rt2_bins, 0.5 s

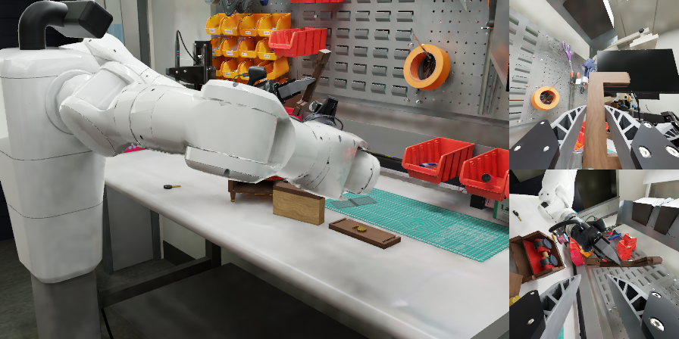R 468 -219 248, 58 80 12, 24 -31 92, 42. L 548 -157 314, 44 -81 39, -88 -47 1, 27. Camera -434 -978 471, 67 69 -28, 72 -70 0

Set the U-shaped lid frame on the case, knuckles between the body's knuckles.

0 131 135 129 129 117 131 124 128 128 129 128 127 128 255
